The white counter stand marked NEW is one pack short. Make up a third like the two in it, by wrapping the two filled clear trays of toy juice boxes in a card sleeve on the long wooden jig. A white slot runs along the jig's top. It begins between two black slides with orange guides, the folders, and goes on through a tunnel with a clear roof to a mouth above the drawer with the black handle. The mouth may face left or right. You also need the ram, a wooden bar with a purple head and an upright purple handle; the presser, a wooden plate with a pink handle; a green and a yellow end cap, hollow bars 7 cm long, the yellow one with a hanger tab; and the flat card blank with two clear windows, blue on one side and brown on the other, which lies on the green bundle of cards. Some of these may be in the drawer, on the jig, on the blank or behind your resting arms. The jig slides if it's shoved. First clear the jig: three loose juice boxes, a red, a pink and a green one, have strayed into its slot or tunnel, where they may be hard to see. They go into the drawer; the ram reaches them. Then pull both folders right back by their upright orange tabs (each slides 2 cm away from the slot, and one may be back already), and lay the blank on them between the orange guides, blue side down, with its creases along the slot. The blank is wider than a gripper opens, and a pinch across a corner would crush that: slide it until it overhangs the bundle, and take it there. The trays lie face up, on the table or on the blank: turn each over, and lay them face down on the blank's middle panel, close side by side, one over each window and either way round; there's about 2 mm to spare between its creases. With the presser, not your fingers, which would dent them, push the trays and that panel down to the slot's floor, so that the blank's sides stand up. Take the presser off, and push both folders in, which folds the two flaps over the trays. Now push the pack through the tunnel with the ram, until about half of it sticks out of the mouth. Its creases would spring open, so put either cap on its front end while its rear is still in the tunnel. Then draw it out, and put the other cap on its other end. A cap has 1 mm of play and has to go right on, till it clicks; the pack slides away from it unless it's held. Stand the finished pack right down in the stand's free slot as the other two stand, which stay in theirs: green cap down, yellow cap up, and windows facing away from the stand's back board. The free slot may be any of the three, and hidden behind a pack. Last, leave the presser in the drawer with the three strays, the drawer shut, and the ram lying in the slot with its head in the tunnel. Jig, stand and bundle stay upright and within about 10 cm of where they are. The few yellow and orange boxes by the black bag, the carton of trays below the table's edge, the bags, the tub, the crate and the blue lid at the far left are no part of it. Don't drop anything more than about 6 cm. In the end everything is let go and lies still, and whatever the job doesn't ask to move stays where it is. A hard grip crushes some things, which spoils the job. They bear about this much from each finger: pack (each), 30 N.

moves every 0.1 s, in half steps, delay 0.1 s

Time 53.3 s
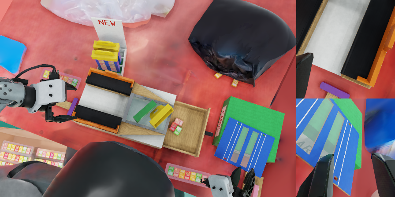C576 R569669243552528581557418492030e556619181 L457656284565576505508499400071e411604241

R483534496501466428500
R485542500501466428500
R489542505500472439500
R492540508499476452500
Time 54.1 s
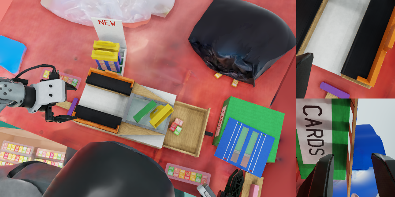C576 R568679242540500592497400501030e548634187 L457656284565576505508499400071e411604241

R488498507503494507500
R490498507503494507500
R492498506502496506500
R495498504
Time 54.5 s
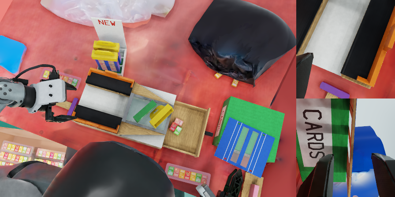C576 R567679243539500592499400501030e549634187 L457656284565576505508499400071e411604241

hold
hold
hold
hold
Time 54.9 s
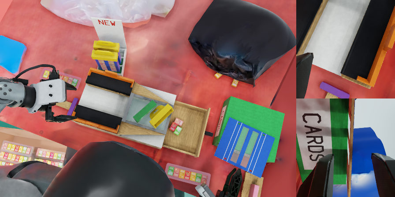C576 R566679243538500593500400500030e549634187 L457656284565576505508499400071e411604241

R502500506500502500500
R505500511500504500500
R507500517502506499500
R507500517502508499500
R507502517500508500500
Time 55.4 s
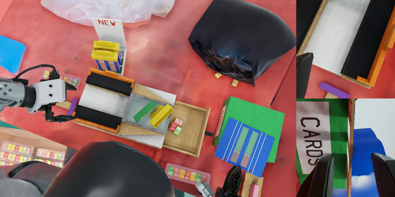C576 R566679246538500592500400500030e549634188 L457656284565576505508499400071e411604241

R509502511500508500500
R508500514501508502500
R508500514500508500500
R507500510500508500500
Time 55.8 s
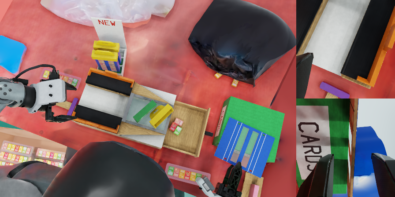C576 R567679248541500591500400500030e548636190 L457656284565576505508499400071e411604241

R504500505502506499492
R504498500503504501492
R504498500502502499484
R504498500500502500485
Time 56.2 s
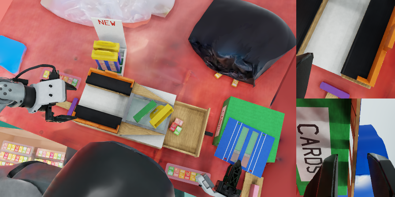C576 R567679249542500591500400500017e548636190 L457656284565576505508499400071e411604241

R504498500500502500488
R504498500500502500492
R502500499500502500495
hold
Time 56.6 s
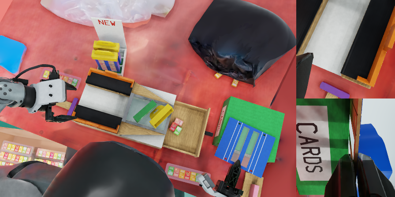C576 R568679249543500590500400500002e548636190 L457656284565576505508499400071e411604241

hold
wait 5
R498472501 L506488499494498485492
R498444501 L514478498489496470492
R482414534491488526498 L526460500481494445484
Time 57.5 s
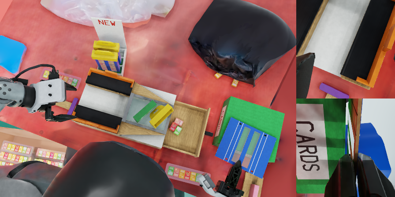C576 R568675248543501590500400501002e551631188 L457654285570572504509497400064e411606241

R464402568481478547498 L534450498473492429484
R440398587474470570498 L535444500469490420484
R422406591468466582498 L534442498467490418485
R414410588468462586498 L531442497468490420490
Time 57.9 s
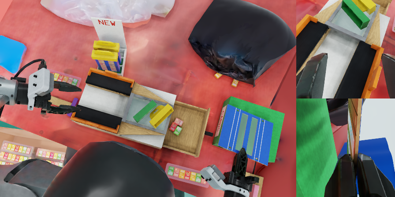C576 R564661258529524593525405517002e560616187 L463647285592540500509480402043e412612241

R409412581467462589498 L531442497468492420500
R408412575467462589498 L531442497468492420500
R410410570467462589498 L530444500467492418500
R412416558468462586498 L530444500465492419500
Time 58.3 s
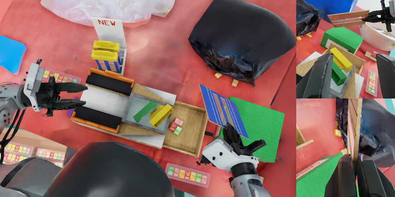C576 R549647272488550586560435546002e566602193 L468636285600492503500461408036e415622240

R415424546465464585498 L530444500468494420500
R413434531462464584498 L525450498473496433500e535556480
R413442520460466583498 L521460498479498446500e533546481
R412448512459466581498 L514476496487500471500
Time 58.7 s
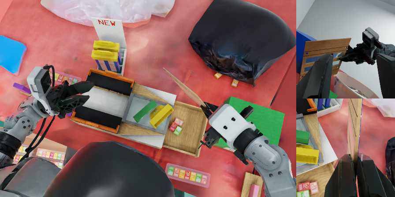C576 R530633280438547563567489574002e567608206 L473627286584448515483448416036e420632237

R411448510459464581498 L507486497494502487500
R408450505462464582498 L506492498
R406452499462464582498 L503496497
R419460494470470567498 L503496497
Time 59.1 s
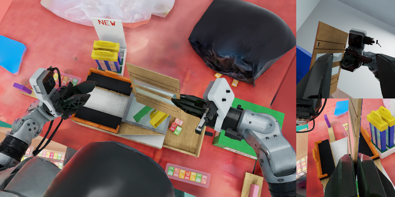C576 R514627281411524539545533583002e566614218 L474626286582445516480447418036e422635236

R434464494477476553498 L503496497
R466472497489488531498 L501496497
R487478501497496514498e490512511
R502482504
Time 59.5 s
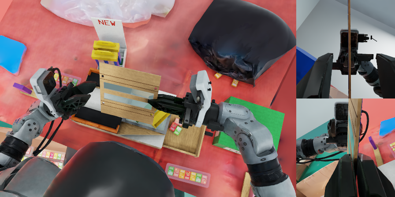C576 R503624279403502525522556580002e561620225 L474626285581444516479447418036e422635236

R502482506505500502498
R502480506507500501498
R502482506507500501498
R502484504
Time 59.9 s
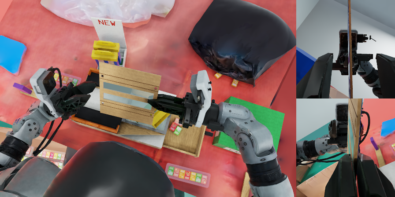C576 R503623279403501525522555580002e561621225 L474626285581444516479447418036e422635236

R502490504
R501494502
R500496500
hold
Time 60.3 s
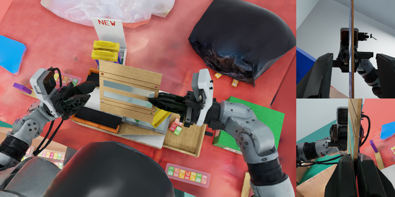C576 R503622280403500525521554581002e561621225 L474626285581443516479447418036e422635236

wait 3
L506496499
L511494500
L518490501
L520488502
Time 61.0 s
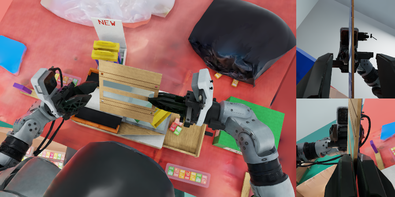C576 R503622280403500525521554581002e561621225 L475625285581444515479447418036e422635236

L523486503
L523484503
L523484503
L523484503
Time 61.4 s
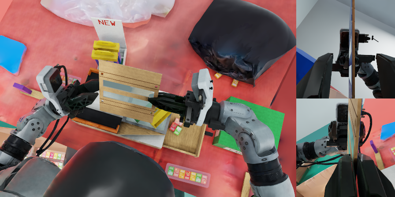C576 R503622280403500525521554581002e561621225 L480622286582444515479447418036e422635237

L519486505
L515488504
L510494502497500499492
L504498500497500499492
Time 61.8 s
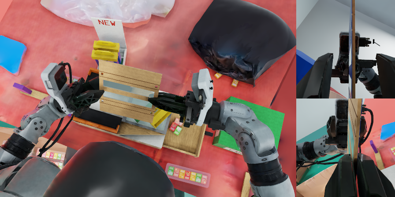C576 R503622280403500525521554581002e561621225 L482620286581444515479447418035e423636238

L502500499499500498484
L500500500500500500484
L500500500500500500485
L500502500500498500489
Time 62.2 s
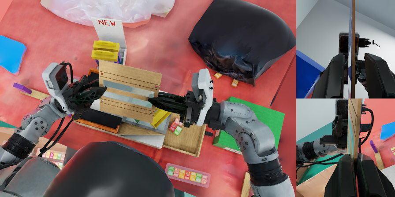C576 R503622280403500525521554581002e561621225 L483620286581444515478447418011e423636238

L500500500500498500491
L500500500500500500495
hold
hold
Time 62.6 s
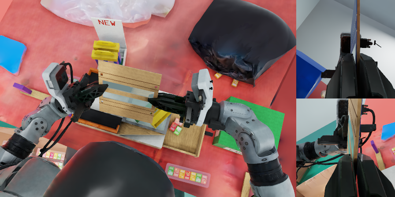C576 R503622279403500525521554582002e561621225 L483620286581444516479446418002e423636238

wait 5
R501500502498500501538
R501500502498500501538
R499500498500498500527
R497498497500498500507
R497498497
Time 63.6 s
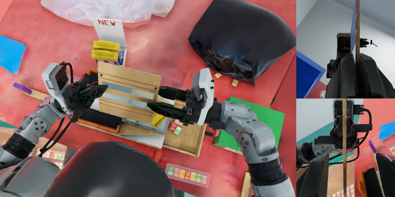C576 R504622280403501526522554581039e561621225 L483620286581443515478447418002e423636238

R497498497
hold
R523500492 L494500502
R546500486 L488500503
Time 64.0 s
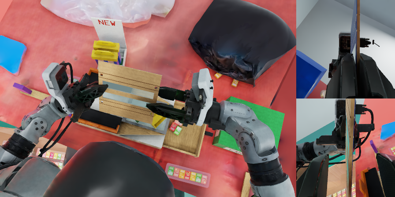C576 R504622280403501525521554581039e561620224 L483620286581444516479446418002e423636238

R553516451503496481508 L479500507
R543534418504490463508 L471498508
R525552393506484447505 L454512520485498505498
R514562391507480440500 L440524533469498509498
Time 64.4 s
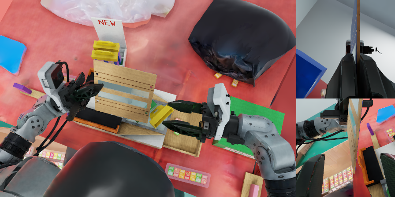C576 R513626270404515522527551582046e565615216 L480621287582445516479445419002e421634239

R515572395509478435500 L436536539457500512498
R520578400509478435500 L436542539453498512498e486478502
R529590411508478433500 L442550536451498513498e493488503
R535596419508478433500 L444554533451498513498
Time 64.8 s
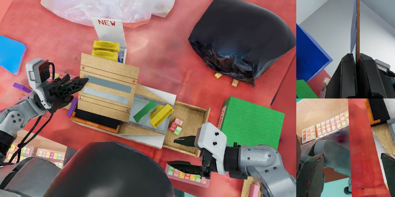C576 R517640249416554511534535588047e568606203 L468629293587460529485423438002e417628240

R543606438508480433500 L456562528450500515498
R549614446506480434500 L462568523452498514498
R556618458506482434500 L475578517450498515498e508512514
R562624462504484435500 L480584515450498515498e513522514
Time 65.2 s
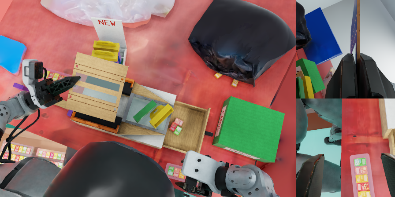C576 R524659240443582506533516593047e567604199 L462641297590479538493407464002e417627243

R564624472503484437500 L489588509451500517498
R567624478502484440500 L491592504452500519498
R561606484502488449500 L499578498459500516498
R553588486499490457500 L501564497468500512498e517522508
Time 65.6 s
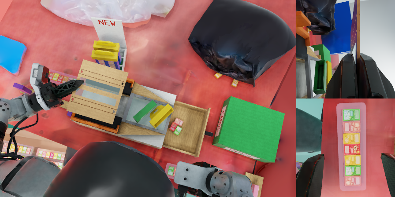C576 R532676238469595506528503596047e567611201 L462654298591496541502401487002e419629245

R534552487498494475500 L501536497483498505498e514520503
R519526488496498486500 L497518499493498503498
R510510487 L494504502
R503508488 L495500504
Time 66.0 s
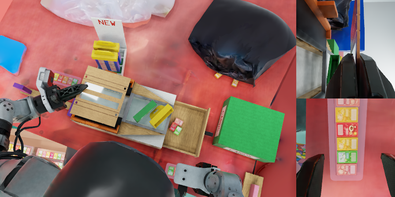C576 R538684237482598505525499597047e566616203 L462660298591504540505400498002e421632246

R502506488 L495500504
R502506488 L494500502
R500506491 L496498502
R501504493
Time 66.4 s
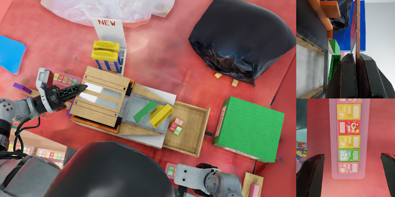C576 R538685237483598505525500597047e566616203 L462660298591504541506400498002e421632246

R500502496
hold
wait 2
R500512500 L500510500
R498524501 L500520500
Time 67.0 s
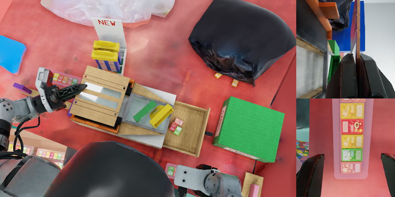C576 R538685236483598504525500597047e566617203 L462660298591504541505400498002e421632246

R501534502 L501534497496500502498
R501534502 L502536495
R501532502 L501534493
R498528501 L501530493
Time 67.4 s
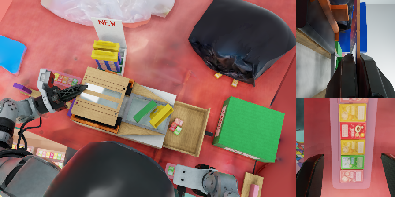C576 R538691236483598504525500597047e565619203 L461664298591504542505400498002e422633248

R498518501 L502522495
R500514500 L502518495
R498512501 L504516494
R496514502 L504518494
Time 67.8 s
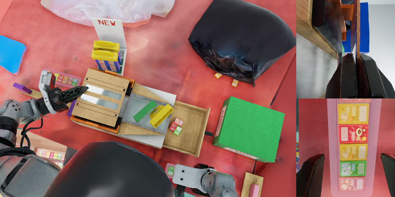C576 R538694236483599504525500597047e564621204 L461667298591504542506400498002e423634249

R496512502 L505516496
R496512502 L503516497
R496512500 L504518494
R496510500 L504516494
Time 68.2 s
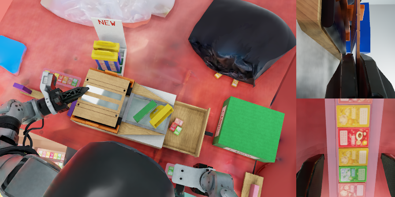C576 R537696237483599504525500597047e563622204 L461669298591504542506400498002e424635250

R498506501501498502492 L504512494
R498504501501498502492 L504506494
R498502501501498502484 L505504496
R499502498500500500484 L505504496
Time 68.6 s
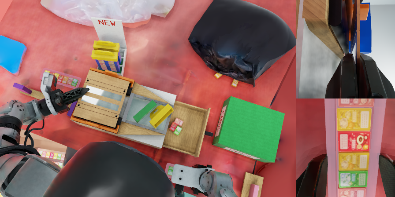C576 R537697237483598505524500597037e563623204 L461670298591505542506400498002e424635250

R499500498500500500484 L505504496
R500500500500500500484 L503504497
R500500500500500500492 L503504497
R500500500500500500492
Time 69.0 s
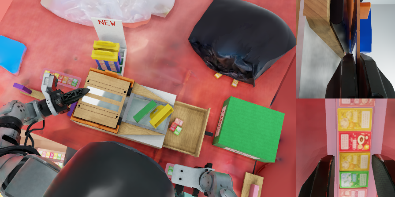C576 R537697237483598505524500597029e563623204 L461670298591505541506400499002e425636250

R500500500500500500492 L500500500500502500521
L500500500500502500521
L500500500500500500514
hold
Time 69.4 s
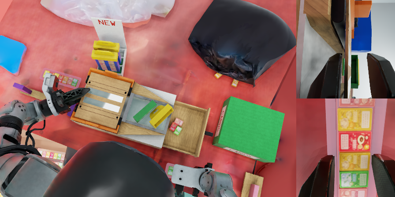C576 R537697237483598505524500597029e563623204 L462670297591504541505400499021e425636251

hold
L497498503
hold
hold
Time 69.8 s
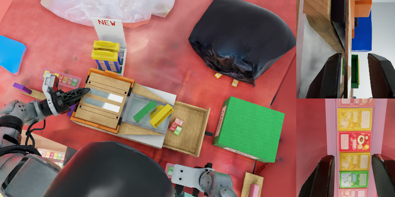C576 R537697237483598505524500597029e563623204 L462671297591505541506400499022e425636251

hold
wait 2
R498476501501500502490 L481500491
R494452501501500506490 L462500482
R468418512509500531490 L450504476
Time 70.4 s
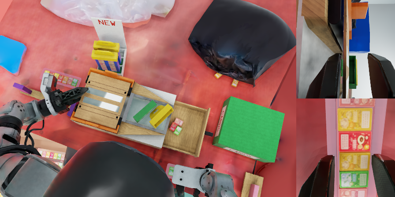C576 R538695236483598505524500597029e564621203 L460670297591503542504400498022e424635251

R443396525515500555490 L449506472
R426386535520500572490 L467502479
R418382542524498579490 L485498487
R424382546524500581490 L494472492
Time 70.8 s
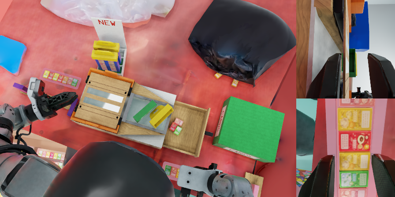C576 R529677239451586512525501597029e566611199 L452670293591504541505400498022e422632250

R432380549525500578490 L495444498
R437382551525502578490 L508424503517504495527
R442384552525502577490 L524418509535506489527
R446386556523502577490 L543406503560508487515
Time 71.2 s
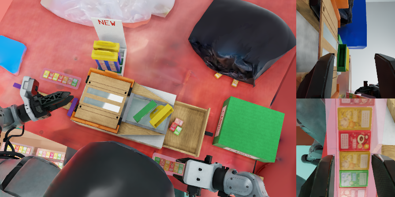C576 R519660245421558520525500597029e566610197 L452661292592502540505400495040e418629246

R450388556523502577490e487562515 L555394491574510485500
R456390560523504577490e481570521 L565388478584510483500
R462392562524504575490 L570390472587510484500
R473410553520504561490 L578408458588510486500
